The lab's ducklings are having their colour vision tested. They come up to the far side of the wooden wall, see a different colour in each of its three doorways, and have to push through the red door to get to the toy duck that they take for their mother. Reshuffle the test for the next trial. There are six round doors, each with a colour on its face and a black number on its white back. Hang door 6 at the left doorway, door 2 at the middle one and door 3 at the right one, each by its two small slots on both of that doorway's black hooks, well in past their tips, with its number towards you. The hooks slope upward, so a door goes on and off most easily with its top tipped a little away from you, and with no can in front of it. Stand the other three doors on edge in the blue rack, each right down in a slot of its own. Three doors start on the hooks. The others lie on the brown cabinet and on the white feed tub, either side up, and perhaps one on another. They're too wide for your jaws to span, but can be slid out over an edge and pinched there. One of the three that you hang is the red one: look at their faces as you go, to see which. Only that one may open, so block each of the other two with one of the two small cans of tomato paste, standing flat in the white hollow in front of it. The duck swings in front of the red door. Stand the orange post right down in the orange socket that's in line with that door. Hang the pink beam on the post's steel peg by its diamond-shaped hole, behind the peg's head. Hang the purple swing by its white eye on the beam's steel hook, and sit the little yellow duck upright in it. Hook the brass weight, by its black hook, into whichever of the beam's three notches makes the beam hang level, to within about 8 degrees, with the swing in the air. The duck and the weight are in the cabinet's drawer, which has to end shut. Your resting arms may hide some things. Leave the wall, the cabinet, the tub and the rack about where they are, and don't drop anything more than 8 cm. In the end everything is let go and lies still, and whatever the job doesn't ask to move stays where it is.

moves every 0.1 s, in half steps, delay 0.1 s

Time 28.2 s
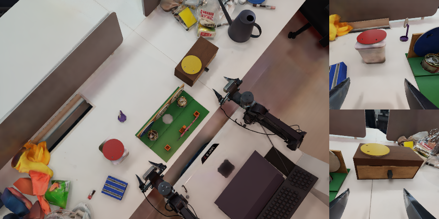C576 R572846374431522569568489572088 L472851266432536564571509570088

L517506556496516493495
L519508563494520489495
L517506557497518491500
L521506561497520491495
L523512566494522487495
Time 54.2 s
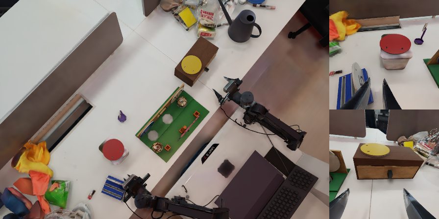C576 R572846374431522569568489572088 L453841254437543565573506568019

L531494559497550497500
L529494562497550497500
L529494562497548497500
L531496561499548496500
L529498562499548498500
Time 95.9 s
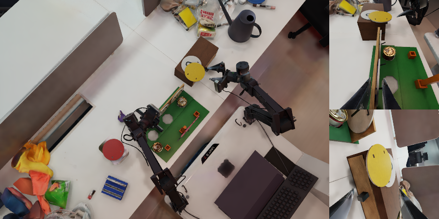C576 R560843386414541530474414543073 L493840333559549564575495435018

R498490505537490511500
R497492503542488511500
R494494502546488512500
R492490503551488512500
R494486506537492509500
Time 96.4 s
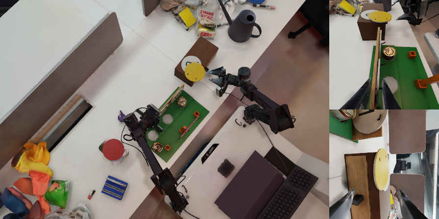C576 R559845384409528530477405519073 L493840333559549564575495435018

R497480510521498506500
R499486509510500503500
R501492508507502502500
R501492508507502502500
R501492508506502500500
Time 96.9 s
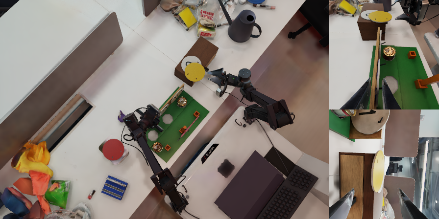C576 R559844384407522529480402509073 L493840333559549564575495435018

R501496508
R502496506
R501498504
hold
hold
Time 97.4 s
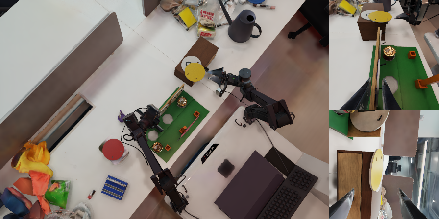C576 R559843385407521530480402507073 L493840333559549564575495435018

hold
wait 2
R488500502498502501500
R475498502496504501500
R470496506497508503500
R473494507499508503500
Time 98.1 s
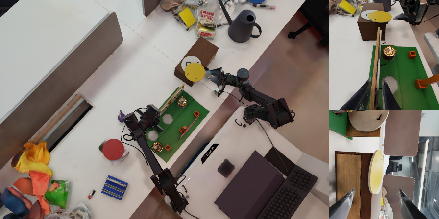C576 R556843385408522531479402508073 L493840333559549564575495435018

R483494506501506502500
R487494506
R487496506
R485496507
R485496505
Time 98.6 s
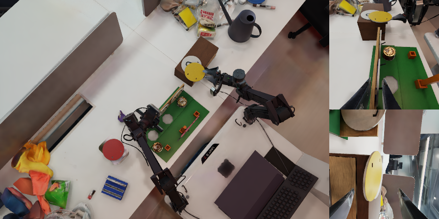C576 R552843387409522534479403509073 L493840333559549564575495435018

R489496504
R489494506
R489496506
R492496503
R496496501
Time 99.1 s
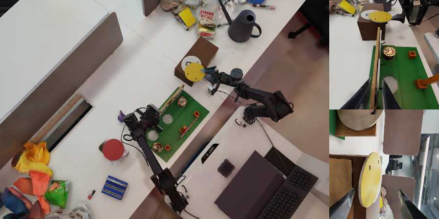C576 R549843388409522534479403509073 L493840333559549564575495435018

R498496501
R498496501
R498496501501500502460
R500496500499500503460
R500496500501500502460
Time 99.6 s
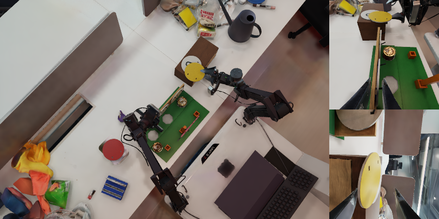C576 R549843388409522534480402509041 L493840333559549564575495435018

R499498498501500502460
R499498498501500502472
R500500500500500500489
hold
hold
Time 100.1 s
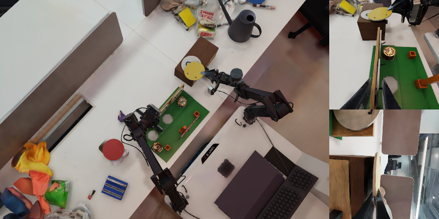C576 R549842388408521534481402508004 L493840333559549564575495435018

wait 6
R506478498 L502488482508496512500
R511454496 L507478464518492521500
R502446476494496496497 L507462459525490530500
R492454456489494491497 L507456464530490532500
R482476447483492487497 L509460465529488530500
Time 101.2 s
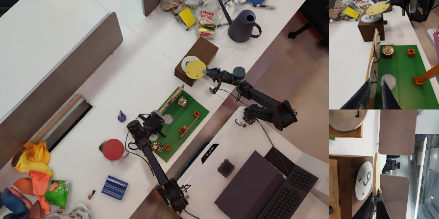C576 R549832384408522532479402508004 L496835325550548572577514438018

R477488451483494487496 L514458466529486528500
R475492451480494486497 L516456471529486528506
R473488452481494487497 L519454476529484528506
R473488452482494485497 L522456484530482526505
R471490453482492485497 L525456487529482524500
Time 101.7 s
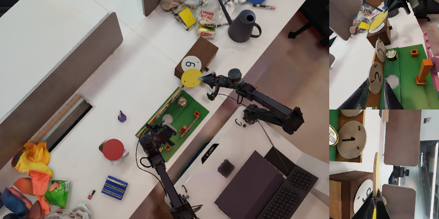C576 R543828373409534523469406517004 L503828317535540584577540449024

R471490453482492483497 L527458499529478522500
R471492451479492482496 L530460507530476521500
R469492451479490482497 L511474509521482512500
R469494451479490482497 L494482506510488505500
R469494451481488481497 L487490505503492503500
